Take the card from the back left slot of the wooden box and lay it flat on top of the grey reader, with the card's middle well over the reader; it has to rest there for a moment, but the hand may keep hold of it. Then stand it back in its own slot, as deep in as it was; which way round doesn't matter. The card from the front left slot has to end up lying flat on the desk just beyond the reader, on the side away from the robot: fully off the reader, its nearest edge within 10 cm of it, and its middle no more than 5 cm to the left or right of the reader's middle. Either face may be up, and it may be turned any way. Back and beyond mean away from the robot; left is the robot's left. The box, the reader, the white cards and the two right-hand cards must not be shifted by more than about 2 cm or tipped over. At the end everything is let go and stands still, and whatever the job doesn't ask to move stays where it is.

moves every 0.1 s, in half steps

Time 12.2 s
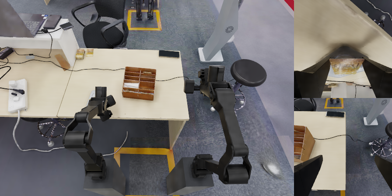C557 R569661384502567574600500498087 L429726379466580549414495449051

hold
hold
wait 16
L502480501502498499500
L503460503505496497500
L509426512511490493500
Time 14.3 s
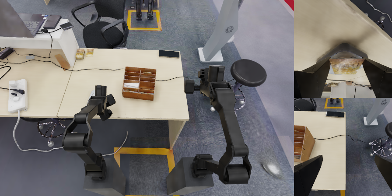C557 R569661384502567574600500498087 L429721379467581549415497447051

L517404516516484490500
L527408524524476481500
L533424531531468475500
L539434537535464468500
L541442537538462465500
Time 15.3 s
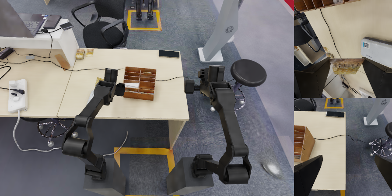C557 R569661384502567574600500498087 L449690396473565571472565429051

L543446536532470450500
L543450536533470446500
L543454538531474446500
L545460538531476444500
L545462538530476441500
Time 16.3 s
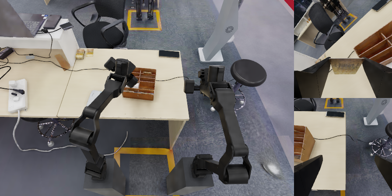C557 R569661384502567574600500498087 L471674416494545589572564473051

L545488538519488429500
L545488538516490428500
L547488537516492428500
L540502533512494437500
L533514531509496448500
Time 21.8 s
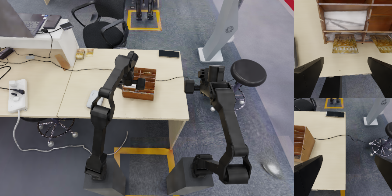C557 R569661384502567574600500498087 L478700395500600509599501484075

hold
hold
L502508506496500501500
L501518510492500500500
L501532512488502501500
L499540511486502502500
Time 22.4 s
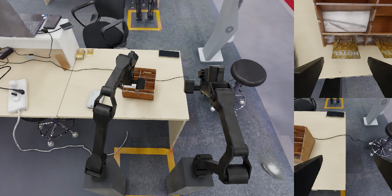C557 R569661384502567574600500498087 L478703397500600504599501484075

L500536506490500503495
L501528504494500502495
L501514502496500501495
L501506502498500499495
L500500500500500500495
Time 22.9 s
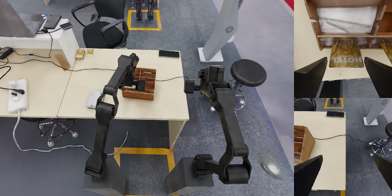C557 R569661384502567574600500498087 L478709397499600498599501483063

L500500500500500500495
L498500501500500500495
L498500501500500500495
L500500500500500500495
L500500500500500500495
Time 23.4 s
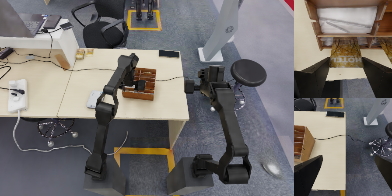C557 R569661384502567574600500498087 L478709397499600498599501483053

L500500500500500500495
L500500500500500500495
L500500500500500500507
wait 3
L498484494506500498500
L499468488512500499500
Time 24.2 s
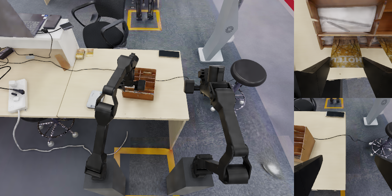C557 R569661384502567574600500498087 L478707396500600501599501483051

L497448482518500497500
L499436480522500496500
L482434480526498497500
L465436486528496497500
L423458506526492497500
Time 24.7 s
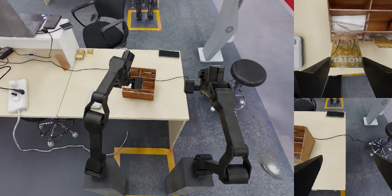C557 R569661384502567574600500498087 L475693393502598519599501484051

L387476525524488498500
L375502543525486500500
L384514553527486499500
L398534568529486499500
L406548576529486501500
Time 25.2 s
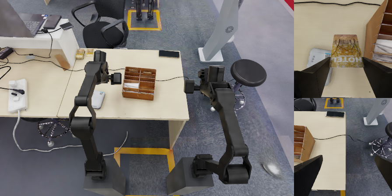C557 R569661384502567574600500498087 L443694406499590543600503498051

L418558583530486503500
L425564586530486503500
L432568580527486501500
L437570576523488502500
L456576555515492502500
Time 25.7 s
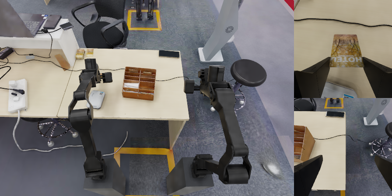C557 R569661384502567574600500498087 L427709424491579561599503510051

L473580538509496502500
L490570517
L496558507
L498540499
L501530496
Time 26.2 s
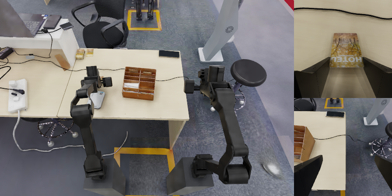C557 R569661384502567574600500498087 L423725428490576564599504512051

L501514498
L499510498
L500504500
L502504499
L499504498
hold
L499504498
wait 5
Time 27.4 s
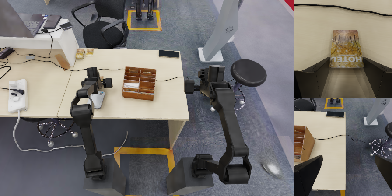C557 R569661384502567574600500498087 L423727428490576564599504512051

L500500500500498500530
L500500500500500500530
L501498502502500499519
L499496502
hold
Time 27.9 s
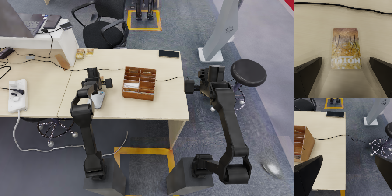C557 R569661384502567574600500498087 L424727427490577564599504511082

hold
hold
L501480498
L500460494
L502428477500506500500
L504406460500512500500
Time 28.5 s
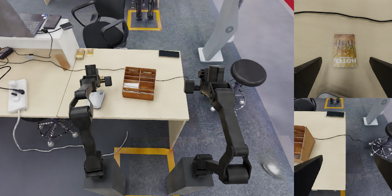C557 R569661384502567574600500498087 L424717425492576564600503509082

L509398440502522499500
L510396427502526501500
L510398421502528501500
L511400423502528499500
L510412433502524499500
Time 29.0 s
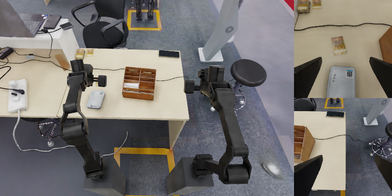C557 R569661384502567574600500498087 L427691407507575566599502487082

L508422442502520499500
L506446459500514500500
L504466474500510500500
L503484487
L501494496
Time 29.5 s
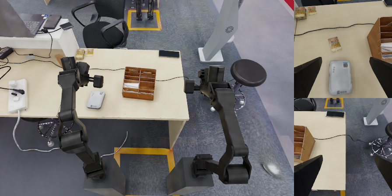C557 R569661384502567574600500498087 L428680400513574566598502478082

hold
hold
hold
hold
hold
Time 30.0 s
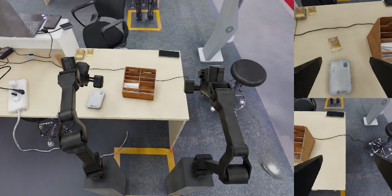C557 R569661384502567574600500498087 L428680400513574566598502478082

hold
hold
hold
hold
hold
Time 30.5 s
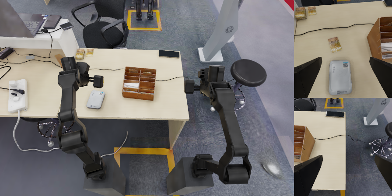C557 R569661384502567574600500498087 L428680400513574566598502478082

hold
hold
hold
hold
hold
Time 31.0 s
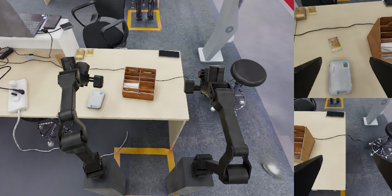C557 R569661384502567574600500498087 L428680400513574566598502478082

done
